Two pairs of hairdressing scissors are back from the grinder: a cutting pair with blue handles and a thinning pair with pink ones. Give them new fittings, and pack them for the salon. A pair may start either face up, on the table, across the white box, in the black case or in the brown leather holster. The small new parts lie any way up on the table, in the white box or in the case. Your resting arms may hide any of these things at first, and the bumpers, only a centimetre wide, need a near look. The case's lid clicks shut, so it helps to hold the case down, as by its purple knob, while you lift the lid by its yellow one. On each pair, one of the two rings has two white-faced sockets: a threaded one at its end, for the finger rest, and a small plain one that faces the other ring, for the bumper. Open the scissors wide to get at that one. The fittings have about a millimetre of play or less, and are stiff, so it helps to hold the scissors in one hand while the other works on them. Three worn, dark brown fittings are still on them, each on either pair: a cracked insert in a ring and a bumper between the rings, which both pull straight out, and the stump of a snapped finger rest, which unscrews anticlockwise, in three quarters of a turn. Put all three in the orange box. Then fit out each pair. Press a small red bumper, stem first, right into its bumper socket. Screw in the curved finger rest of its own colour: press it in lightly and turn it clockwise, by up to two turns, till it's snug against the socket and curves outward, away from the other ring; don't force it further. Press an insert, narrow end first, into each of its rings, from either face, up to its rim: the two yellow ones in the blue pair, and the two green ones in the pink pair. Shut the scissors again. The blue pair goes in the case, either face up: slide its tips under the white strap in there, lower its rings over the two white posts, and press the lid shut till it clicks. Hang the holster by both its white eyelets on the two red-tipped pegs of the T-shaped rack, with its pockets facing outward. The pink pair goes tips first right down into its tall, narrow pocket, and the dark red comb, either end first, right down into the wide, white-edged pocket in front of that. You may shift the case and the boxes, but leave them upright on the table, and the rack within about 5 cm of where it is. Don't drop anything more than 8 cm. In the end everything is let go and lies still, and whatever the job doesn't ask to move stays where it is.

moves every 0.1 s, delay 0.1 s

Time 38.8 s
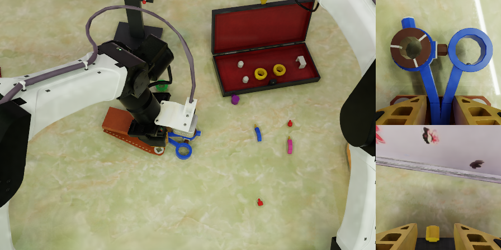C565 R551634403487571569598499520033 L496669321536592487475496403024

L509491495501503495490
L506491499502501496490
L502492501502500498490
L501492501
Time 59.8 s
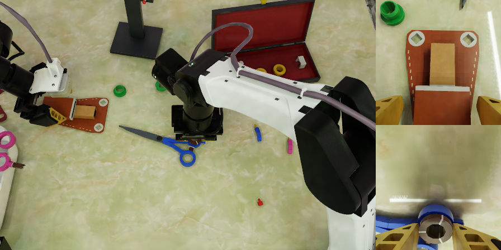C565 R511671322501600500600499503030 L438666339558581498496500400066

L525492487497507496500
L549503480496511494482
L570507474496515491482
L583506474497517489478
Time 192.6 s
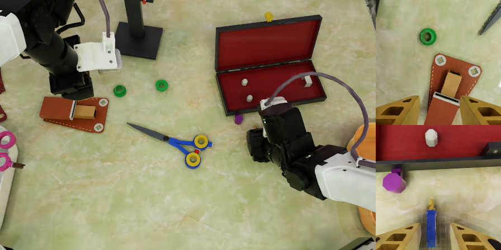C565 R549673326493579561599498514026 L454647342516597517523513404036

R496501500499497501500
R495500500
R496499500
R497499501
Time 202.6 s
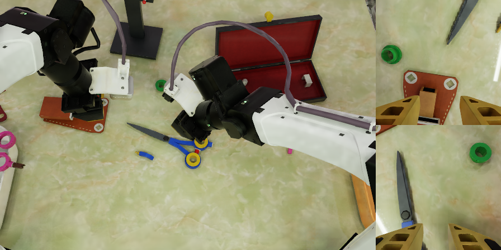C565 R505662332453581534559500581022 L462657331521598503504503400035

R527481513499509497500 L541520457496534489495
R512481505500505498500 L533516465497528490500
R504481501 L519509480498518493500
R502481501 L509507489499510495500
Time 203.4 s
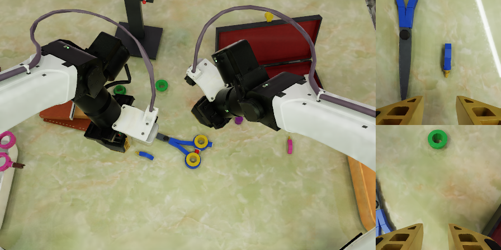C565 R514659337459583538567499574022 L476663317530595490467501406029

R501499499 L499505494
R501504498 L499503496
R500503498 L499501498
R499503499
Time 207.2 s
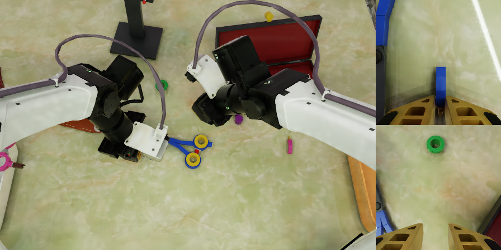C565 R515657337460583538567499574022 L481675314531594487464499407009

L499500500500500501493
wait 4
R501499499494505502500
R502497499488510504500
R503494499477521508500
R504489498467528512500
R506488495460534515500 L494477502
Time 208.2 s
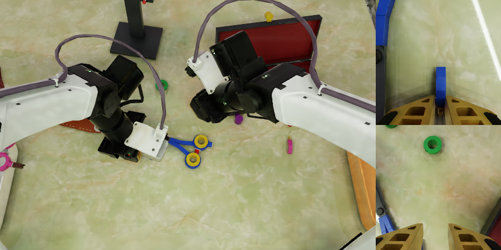C565 R514656338460585535574508566022 L481675314531594487464499407009

R509491489455536515500 L489453504
R509493483452537516500 L498458509502496497493
R507493479450537516500 L510469514505491491493
R506491479449537516500 L523476520507483486493
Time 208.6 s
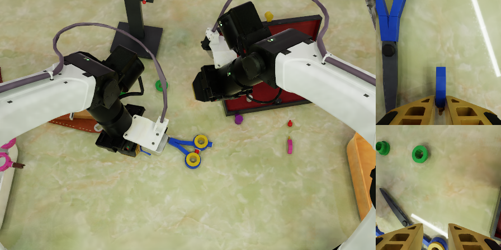C565 R515653341455588517588541524022 L480668315529595488466499406009

R505488480449537517500 L536475528509476481493
R505486481449537517500 L546467535512472477493
R504485480449537517500 L553459538514471474493
R503483482449537518500 L557453541515470472493
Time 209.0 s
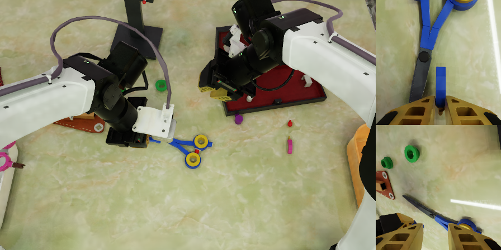C565 R516651341446584502582554480022 L486667321536593500487505401009

R501482483449537518500 L556450544516469472493
R501480485449537519500 L547453541515472475493
R500479487450537519500 L539456538514476477493
R500482486455532517500 L526461530512484482493
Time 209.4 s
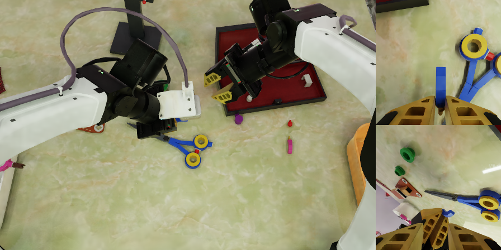C565 R518647340430571493553545428022 L501660330549584522518516403009

R500486486461526514500 L517467523510490486493
R499485490474517511500 L511471516509495489493
R499483493485510508500 L510473513508498490493
R500484494491505506500 L510474511508499491493
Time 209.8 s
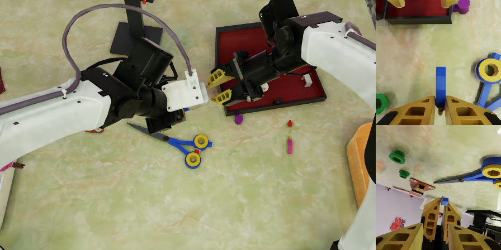C565 R518648338424564489535526410022 L503659333550582529527517405009

R501485493494503505500 L509474510508500491493
R501486493495502505500 L508476509508500492493
R501486493495502505500 L507479507506501493493
R502487493496501504500 L505486504504501495493
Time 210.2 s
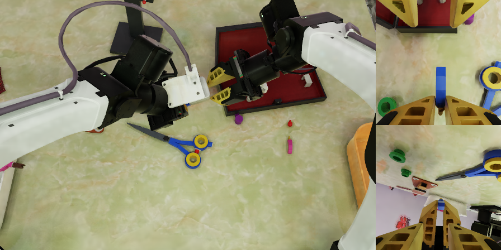C565 R517647338422561489531523408022 L504655335553578533529520406009

R501489494498501502500 L503495502501501497493
R501493495
R501497495
R501501496 L500502498
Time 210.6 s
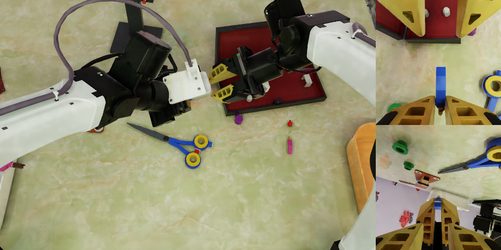C565 R517643338420559490529524407022 L506652336556575535529522407009

R501503497 L499502498
R501503498 L499502499
R500503499 L499502499
R500502499
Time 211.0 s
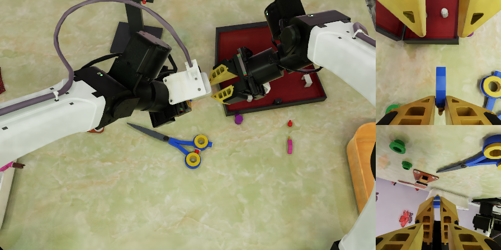C565 R518643337420559489529522407022 L506652335556575534528521407009

R500502500
R500502500
R500502500
R500502500
hold
R500502500
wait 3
R494505501
R488508500
R485510500
R482509502503499499500
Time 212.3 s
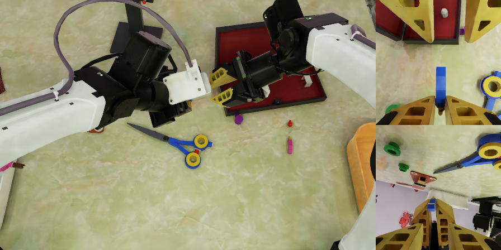C565 R517645335420559487529519406022 L506652335556575534528521407009

R484507505504499499500
R489506508505500499500
R491507508505500499500
R491509507504500499500
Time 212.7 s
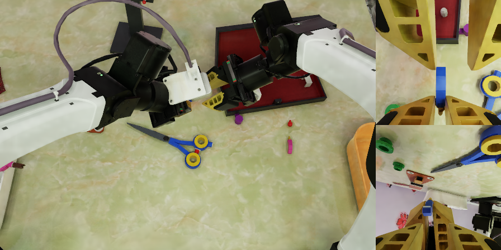C565 R513646334420559486530518406022 L506652335556575534528521406009

R489510506504500499500
R488510506504500499500
R490510506504500499500
R493508507504500500500
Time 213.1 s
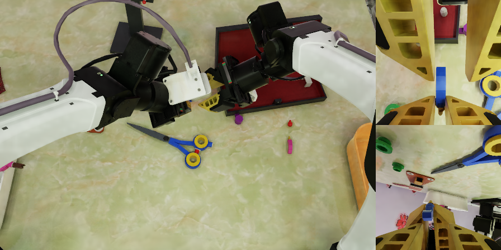C565 R511647334421559486530519407022 L506652335556575534528521406009

R495507508503500500500
R496507507503500500500
R496506507503500500500
R496506507503500500500
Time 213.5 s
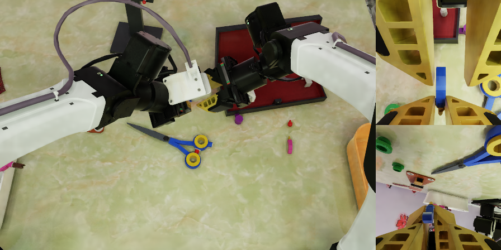C565 R511647334420559487530519407022 L506652335556575534528521406009

R496507506
R497507504
R498505502
R499502501
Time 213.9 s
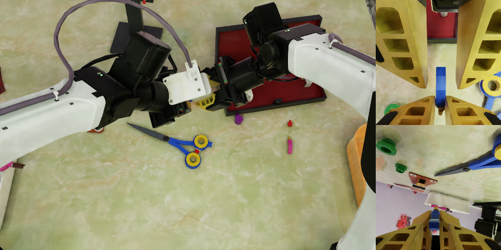C565 R510649336421559488530521407022 L506652335556575534528521406009

hold
hold
hold
hold
R500500499500500500478
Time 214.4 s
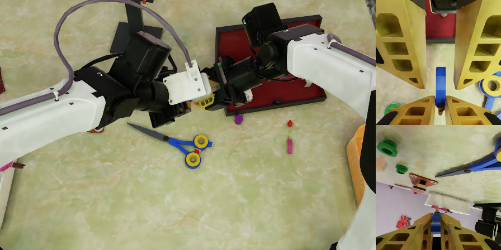C565 R510649336421560488530522407022 L506652335556575534528521406009

R500500499500500500478
R501500500500500500492
R501500500500500500493
R500500500500500500493
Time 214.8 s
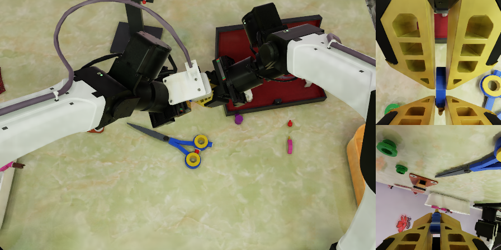C565 R509649336421560488530522407007 L506652335556575534528521406009

R500499500500500500493
hold
R501499500
R500499500
R500500500
L500500500500500500516
L500501500500500500516
L500500500501500500513
R500500500
hold
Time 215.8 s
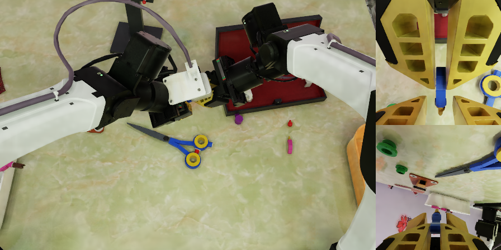C565 R509649336421560488530522407007 L506652335556576534528521406023

R500500500
R500500499 L491489496
R500500500 L482478490
L484478490
L488479494
L494489497
L495498497
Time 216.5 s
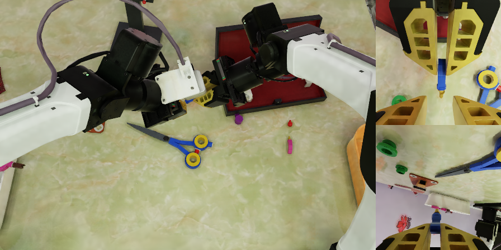C565 R509649336421560488530522407007 L503647333556575535529522407023

R500500499 L496498498
L497498498
R500500500 L497497498
L499496499
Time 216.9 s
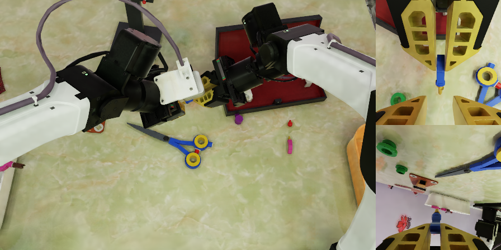C565 R509649336421560488530522407007 L502648333555576535529521407023

L500496499
L500497499
L501498499
R500500499
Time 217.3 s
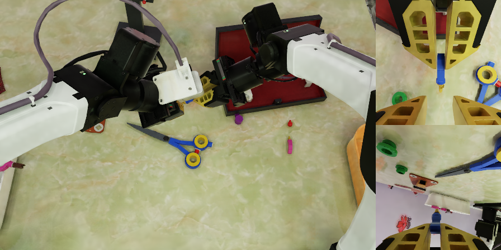C565 R509649336421560488530522407007 L502647333556575535529522407023

hold
hold
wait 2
R524495510507504494493 L498507496497507502500
R548490520513508489493 L495513493495513504500
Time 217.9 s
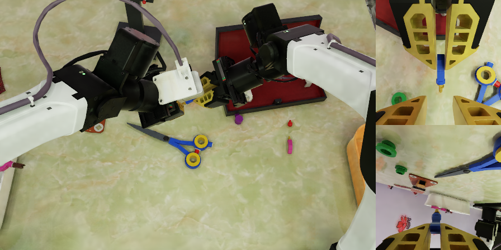C565 R510649336421560488530521407007 L502647332556575534528522406023

R544489518512507490493 L490525486491525508507
R532486512510505493493 L489535482488534511507
R513489501505501496493 L489543478486541513508
R503492495502498498493 L488547472484544514505
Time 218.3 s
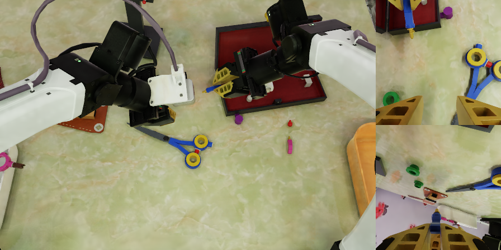C565 R521649342425567501524528407007 L498652331556581517506517402031

R502492494 L488541470485539512505
R502491495 L488533471486533510500
R501491496 L491521477489522506500
R500491498 L494512483491514504500
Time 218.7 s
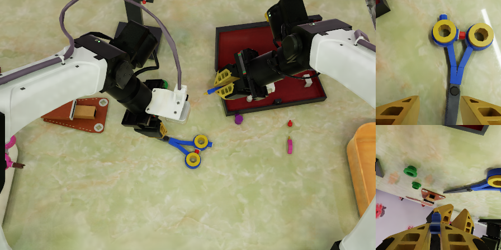C565 R521648341426568500525528407007 L495662326548587491471506405037

R500494500 L496508488493507502500
R500497501 L498508492493504502500
R500499502 L498508493493502502500
R499499502 L499508494493501502500
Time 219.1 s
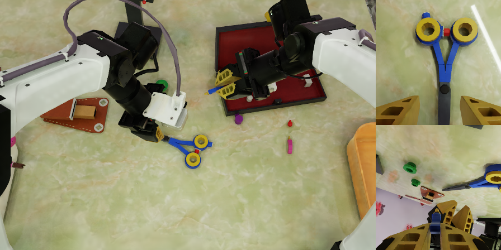C565 R521647340426568500526528408007 L494663324546587486463504407037

R499499503 L499508495494501502500
R499499503 L499505496496500502500
R499499502 L499502498
R500499502
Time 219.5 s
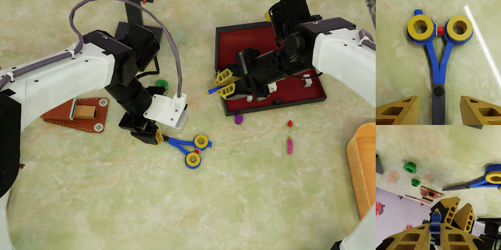C565 R521647340426568500526529408007 L494665322545587480462498407037

hold
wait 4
L505508498
L509514497500501500500
L512519497
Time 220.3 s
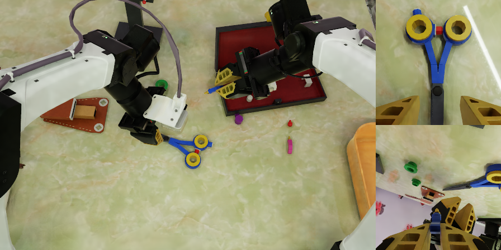C565 R521647341426568500526529408007 L494665322544587480462498407037

L511518498
L512516497
L511514497
L509514496
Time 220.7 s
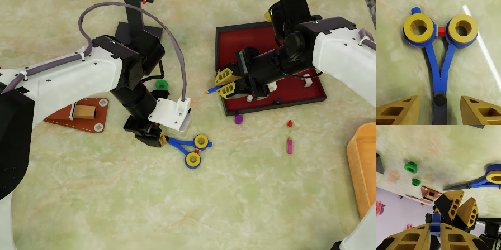C565 R521647341426568500526529408007 L496669322544587480461498408037

L508516495
L507516494
L507516494
L507516494
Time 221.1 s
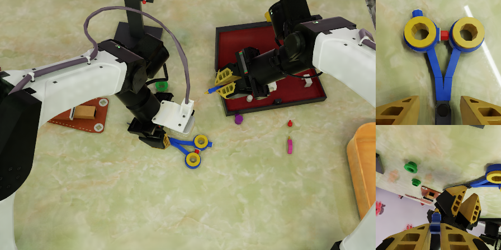C565 R521647341426568500526529408007 L498671322545587480462498408037

L506514495
L504512495
L503510496
L502509495
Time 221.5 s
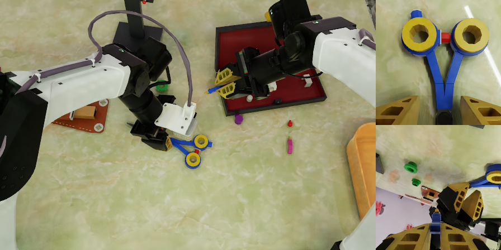C565 R521647341426568500526529408007 L499673322545587480462498408037

L502509495
L502509495
L502507496
L502504499
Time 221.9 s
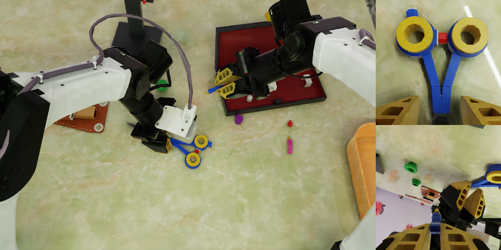C565 R521647341426568500526529408007 L499674321545587480462498408037

hold
hold
hold
hold
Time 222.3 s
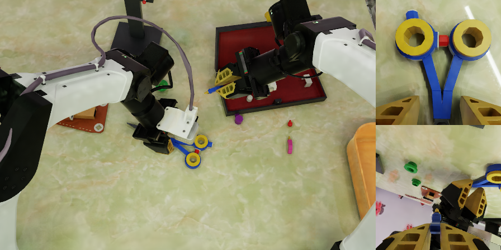C565 R521647341426568500526529408007 L500675321545587480462499408037

hold
hold
L499500499500501500464
L499500499500501500464
L499500499500501500485
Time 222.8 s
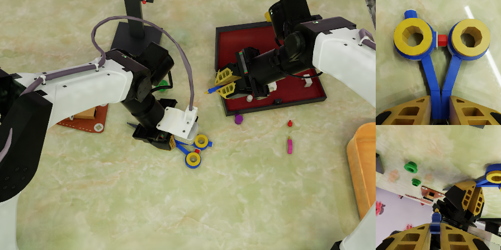C565 R521647341426568500526529408007 L500675321545587480462498408016

L499500500500500500485
L499500500500500500485
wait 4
R500499501507496501493 L499481500
R500499502514492501493 L499462500
R501497503526484502493 L498448503504498499490
R502496504537477503493 L499436507510496496490
R502494504544472504493 L500445516520492492490
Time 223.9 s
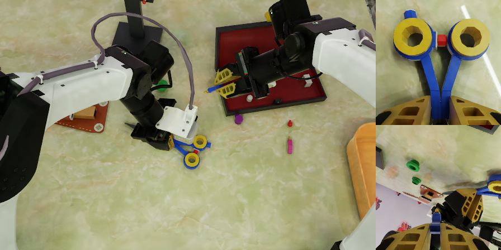C565 R521647341426567502533538414007 L499671320543588479462496408016

R503489506549469506493 L500460521526488488490
R502486507551468507493 L499475523528486488490
R501485506551468507493 L502479530530485487490
R499485504551468507493 L508472540533485485490
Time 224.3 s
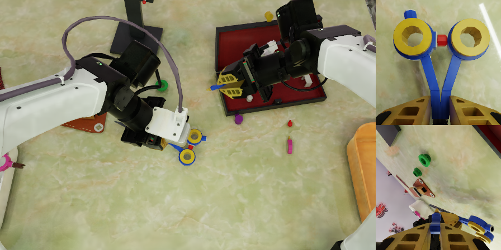C565 R523647343423563507550567445007 L495666319548588496470512406016

R499485503550468507493 L512464544536485483490
R499485503550469507493 L513460545536485482490
R500486503549469507493 L513459544537486482490
R500488502547470507493 L513459543536486482490
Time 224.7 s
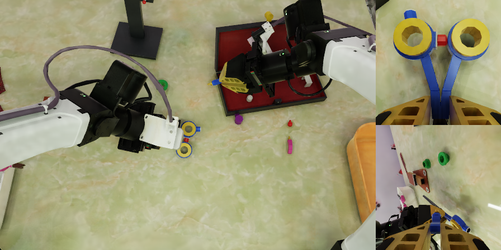C565 R524644345417555509555583499007 L493668324552582524484537409016

R499490501545471507493 L513456543536486482490
R499491502543472507493 L514453543536486482490
R499493504541472507493 L513450543537486481490
R499495504539473506493 L510451542536486482490
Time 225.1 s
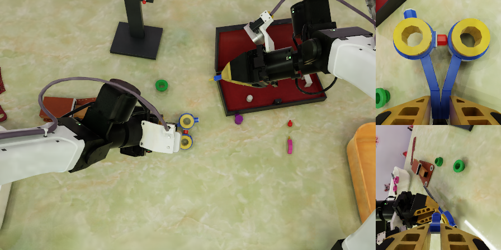C565 R524641345413549508548578539007 L492669328554572543493555416016

R500496500536474506493 L509452540535486482490
R500498497533475505493 L510453539533487482490
R500498496532476506493 L509456535531488483490
R501498496531477506493 L507455534531488482490
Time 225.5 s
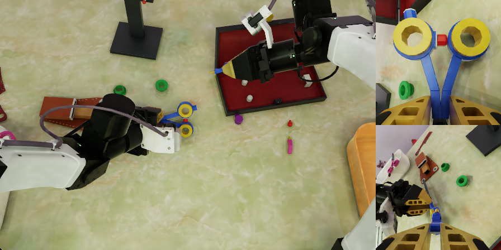C565 R524639348410544504530555577007 L492669333553556563505572431016

R501499495529477506493 L506454533532487482490
R501499495528478506493 L505454530530488483490
R501499494527478506493 L504454526528489484490
R502500492526479506493 L503454522523492486490
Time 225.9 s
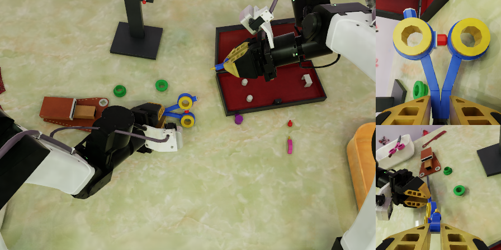C565 R525639350409542499514533594007 L493669338551543574514581443016

R502499493525479506493 L503454519519494488490
R502499493525479506493 L505455516516495489490
R502499493525479506493 L504458514515496490490
R502501491520482506493 L504460513514496490490
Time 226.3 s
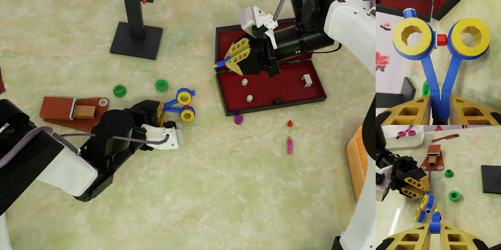C565 R526638351410542493494504600007 L492667340550537579518584449016

R502502490515485506493 L505461512513497491490
R501503490507490505493 L505465511512498491490
R501502491502494504493 L505469509510499492490
R500502492498497504493 L505472507509499493490
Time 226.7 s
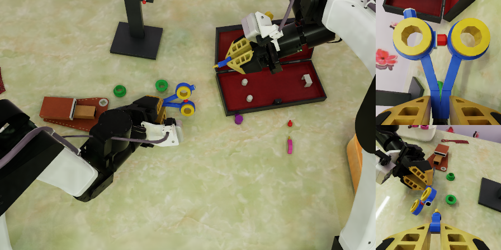C565 R526637350410542488479484596007 L492663341549530582522586455016

R500503494496498504493 L505478506507499495490
R500503495495499503493 L504483505505500496490
R500503495495500503493 L503488503503500498490
R500502495495500503493 L501493502
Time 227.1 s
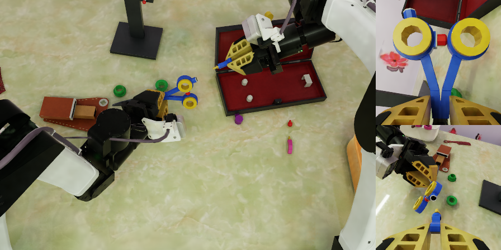C565 R526638349410542486478483596007 L493658343550524584526588460016

R500501496496500503493 L500497500
R500502496496500502493
R500503498
R500502499
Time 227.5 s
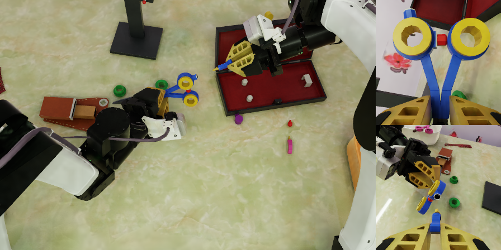C565 R526638349409539485478486596007 L493657343550522584526588461016

hold
L500502500
L500502500
L500503500
L500503500
